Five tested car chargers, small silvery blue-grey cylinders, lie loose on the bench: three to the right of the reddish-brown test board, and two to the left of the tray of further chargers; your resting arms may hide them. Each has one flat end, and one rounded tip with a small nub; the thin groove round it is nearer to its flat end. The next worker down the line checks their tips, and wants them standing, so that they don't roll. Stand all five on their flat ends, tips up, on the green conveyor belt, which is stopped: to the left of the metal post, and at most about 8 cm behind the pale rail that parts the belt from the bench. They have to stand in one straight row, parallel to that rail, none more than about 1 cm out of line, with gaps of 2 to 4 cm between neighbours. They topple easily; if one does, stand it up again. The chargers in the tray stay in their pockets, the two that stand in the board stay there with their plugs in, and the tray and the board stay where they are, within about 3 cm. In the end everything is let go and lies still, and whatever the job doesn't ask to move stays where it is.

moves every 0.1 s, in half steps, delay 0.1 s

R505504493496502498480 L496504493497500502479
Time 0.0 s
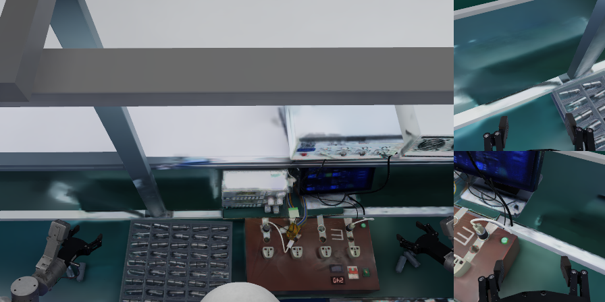C563 R639788336459557571587500550071e618756224 L399789332527558577594499467071e419770215

R512508484494504497479 L492506486494498501479
R524516466484508493487e516462468 L480512468484496504486
R536524450476514490500e522446458 L472520454479496507500e467460466
R543534434468514488500 L465524442474496510500e459448459
R545536429467516486500 L460532433469494511500
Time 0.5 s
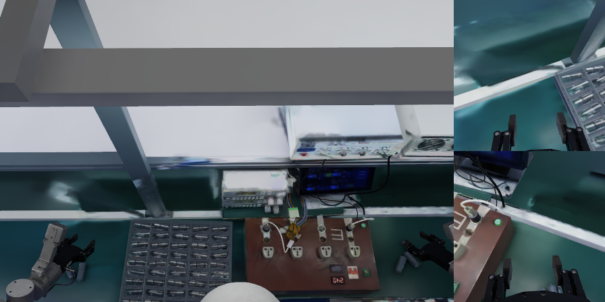C563 R644791330466565568590501544051e620751219 L396792327524565572595499469050e416766212

R546530431469516485500 L461528435469494511500
R545530433470516487500e517446472 L463526438471496510500
R537526444474512490500e518444479 L470520450477498508500e470448476
R531524448476508490500 L475518459482496508500e474452478
R521514468484506493500 L482514469487498505500
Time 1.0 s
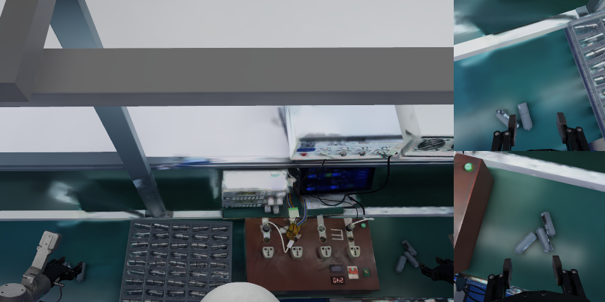C563 R656799312483585550596501530051e623740212 L386799310514584553597500474050e408754205

R512508481491504496500 L492508482492500502500
R505502493 L495504491
Re505484497 L498502497
Re505486497
hold
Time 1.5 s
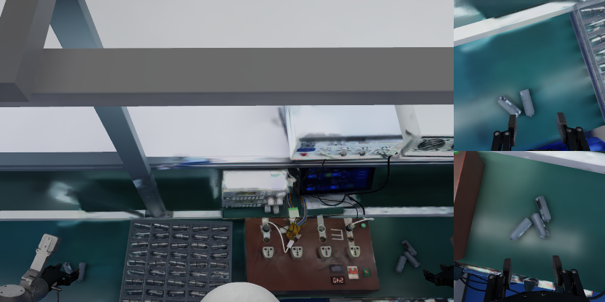C563 R659801309487588545596501527051e624737211 L384800307512587549597500475050e406751203

hold
hold
hold
hold
R504506500498502497490 L498494505503500498484
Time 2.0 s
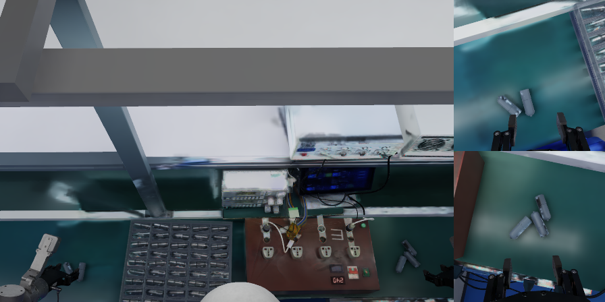C563 R659801308487588545596500527051e625736211 L384800307512587548597500475050e406751203

R511512496493506492490 L499490510508502498484
R526540497485504486493 L499490526520504495489
R536562503481498479500 L496494537533506493500
R525574525486474487500 L493536532536492498500e556546489
R511576544493450499500 L495576524536478503500e584560482
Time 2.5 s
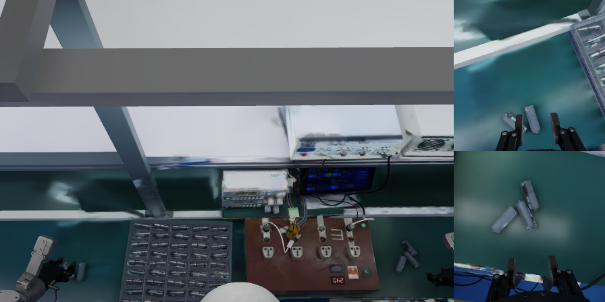C563 R664810309496593536595492530041e627735216 L383800312515577562596503473035e411755203

R508558543498454504500 L507590508524476502500
R508538539499466503500 L505584502515474506500
R505526529501478502500 L504566502511480507500
R505516525503486501500 L507556501509486504500
R500512516501492502500 L504538502505492502500
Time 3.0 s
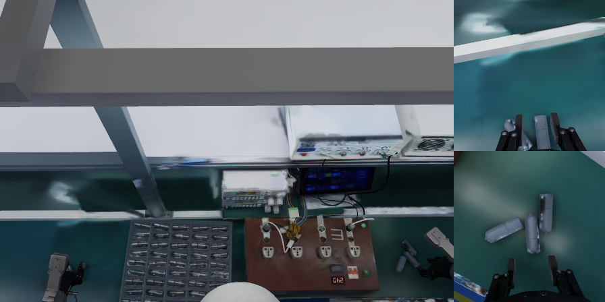C563 R664824317482593531580496559041e634731234 L382819314496565576599513494035e429766200

R501508511 L505524504503494501500
R502502508 L501508506
L504504502
R501504497
R502504496
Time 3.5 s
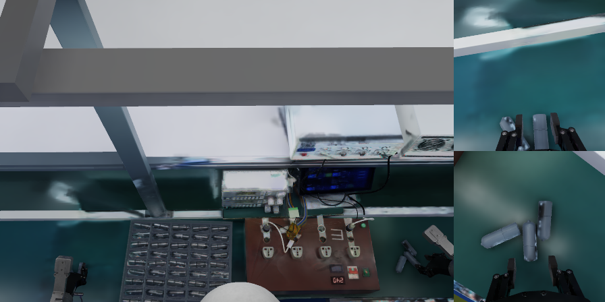C563 R664825319481593531579496561041e633732238 L382824314493563577599514497035e432768201

R501504497
hold
Re503492501
Re504492502
R503498498
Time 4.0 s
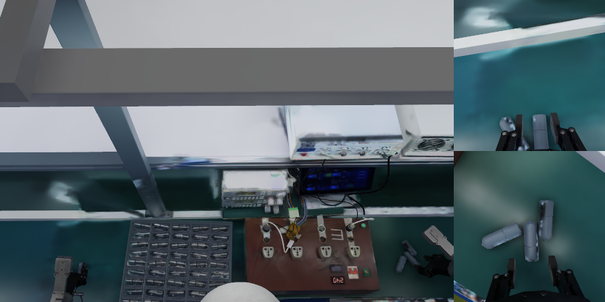C563 R663826319481593531579496561041e634732238 L382824314493563577599514497035e433768201

hold
hold
hold
hold
hold
